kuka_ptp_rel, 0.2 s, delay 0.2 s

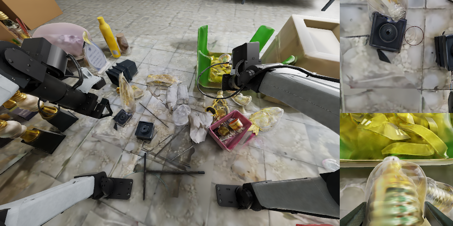R joints 10 96 73 -28 21 6, 446 -257 156, 64 -26 -72, -15 -96 22, 52. L joints 9 76 77 -78 6 23, 255 291 198, 24 -7 -97, -26 -97 1, 97. Camera 53 4 541, 50 5 -87, 5 -100 -2

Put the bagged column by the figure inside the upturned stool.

R: PTP_REL {A1 -2.90, A2 5.13, A3 4.72, A4 1.46, A5 -6.96, A6 -3.18}
R: GRIP(46.6)
L: GRIP(98.2)
